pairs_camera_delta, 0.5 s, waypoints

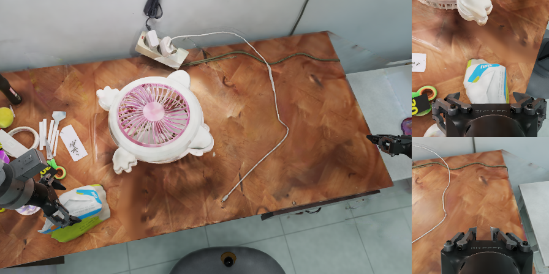R 439 -1 779, -20 -22 95, 98 -5 19, 27. L -342 175 774, 21 37 90, 57 70 -42, 102. Camera 870, 8 -36 -93

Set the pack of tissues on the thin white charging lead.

R: position x=+0 y=+0 z=+0 grip=+1 | L: position x=+3 y=+4 z=+12 rotation rx=+0.4 ry=-0.1 rz=-0.3 grip=-41
